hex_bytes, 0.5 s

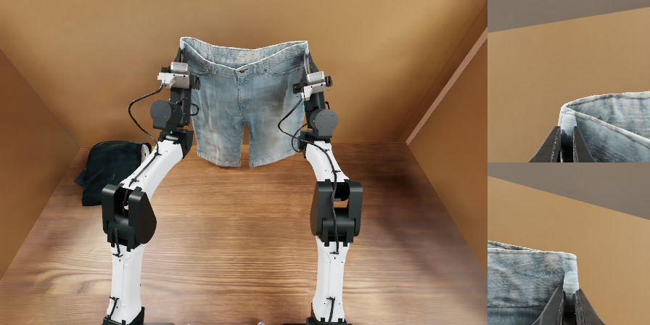R 164 315 629, -19 -79 58, 96 -28 -7, 9. L -175 301 640, 9 -72 69, 99 16 3, 9. Camera 838, -2 77 64, 100 3 0

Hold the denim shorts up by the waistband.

80D802805800800800FFF8007F2806800800800FFF
